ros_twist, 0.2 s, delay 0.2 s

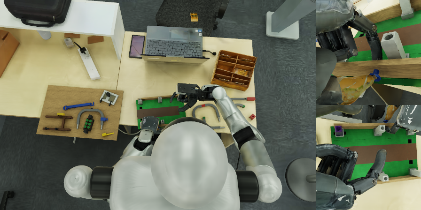R 372 -30 192, -65 62 -43, 75 58 -31, 55, tips 24 100 131, 18 160 138, 2 107 74, -19 110 78, -39 109 74. L 302 56 33, 3 -9 -100, -99 -13 -1, 18, tips 56 -116 112, 56 -141 128, 28 -105 67, 7 -114 72, -12 -119 68. Camera -21 46 1323, 33 1 -94, 3 -100 0

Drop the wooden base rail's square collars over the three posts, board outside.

right_twist: {linear: {x: 0.000, y: 0.000, z: 0.000}, angular: {x: 0.00, y: 0.00, z: 0.00}}
right_gripper: {position: 0.060}
right_thumb: {thumb_x: 0.000, thumb_y: 0.000, thumb_z: 0.000}
right_index: {index_x: 0.000, index_y: 0.000, index_z: 0.000}
right_middle: {middle_x: 0.000, middle_y: 0.000, middle_z: 0.000}
right_ring: {ring_x: 0.000, ring_y: 0.000, ring_z: 0.000}
right_little: {little_x: 0.000, little_y: 0.000, little_z: 0.000}
left_twist: {linear: {x: 0.000, y: 0.000, z: 0.000}, angular: {x: 0.00, y: 0.00, z: 0.00}}
left_gripper: {position: 0.043}
left_thumb: {thumb_x: 0.000, thumb_y: 0.000, thumb_z: 0.000}
left_index: {index_x: 0.000, index_y: 0.000, index_z: 0.000}
left_middle: {middle_x: 0.000, middle_y: 0.000, middle_z: 0.000}
left_ring: {ring_x: 0.000, ring_y: 0.000, ring_z: 0.000}
left_little: {little_x: 0.000, little_y: 0.000, little_z: 0.000}
